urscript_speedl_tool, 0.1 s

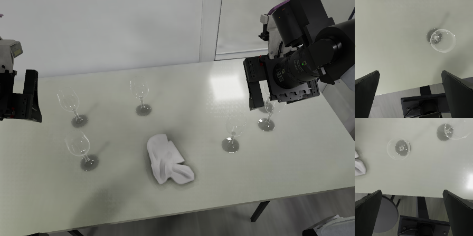R 202 447 397, -11 84 53, 98 0 21, 87. L -359 450 365, 4 85 52, 100 0 -8, 87. Camera 711, -1 79 62, 100 2 0

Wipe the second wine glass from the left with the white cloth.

speedl(in_tool([-0.002, -0.135, 0.045, 0.06, 0.09, -0.12]), a=5) # right
rq_move(0) # right
speedl(in_tool([-0.021, 0.022, 0.037, -0.14, 0.14, 0.21]), a=5) # left
rq_move(0) # left
